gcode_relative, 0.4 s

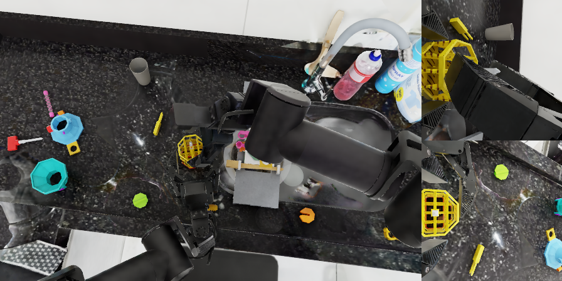R 385 130 107, -12 47 -87, 97 25 1, 79. L 399 129 44, 93 24 -28, 25 -97 0, 85. Camera 160 48 884, 31 4 -95, 12 -99 0

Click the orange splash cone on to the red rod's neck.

T1 G91 G1 X-5.9 Y-21.4 Z42.6 A0.9 B0.3 C-0.9 S79.1
T2 G91 G1 X0.0 Y0.0 Z0.0 A0.0 B0.0 C0.0 S86.1
